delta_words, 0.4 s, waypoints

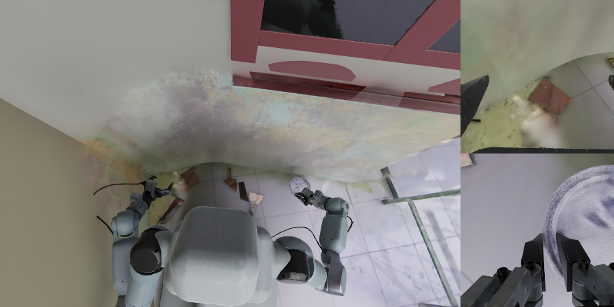R 427 1340 208, -42 84 34, 64 1 77, 13. L -333 1075 245, 27 61 74, 94 -2 -33, 101. Camera 1433, 1 94 34, 100 -1 0

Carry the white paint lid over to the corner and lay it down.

R left 3 up 2 away 3 tipaway 0 close 9
